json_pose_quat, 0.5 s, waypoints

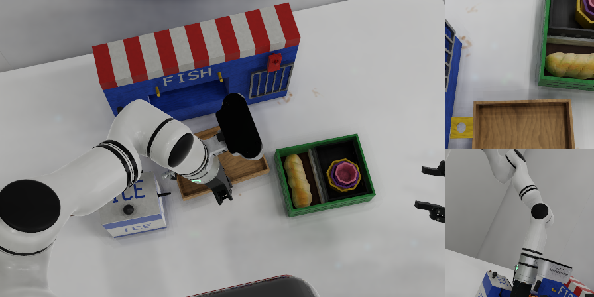R 246 -241 272, 36 93 -2, 84 -32 45, 40. L 368 12 48, 3 -26 -97, -99 -14 1, 3. Camera 99 70 1032, 32 -6 -95, -19 -98 0
{"right": {"position": [0.246, -0.241, 0.272], "rotation": [0.252, -0.480, -0.527, -0.655], "gripper": 0.040}, "left": {"position": [0.368, 0.012, 0.048], "rotation": [0.091, 0.748, -0.651, 0.096], "gripper": 0.003}}

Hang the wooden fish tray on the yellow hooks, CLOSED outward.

{"left": {"position": [0.347, 0.025, 0.102], "rotation": [0.060, 0.457, -0.854, 0.243], "gripper": 0.000}}
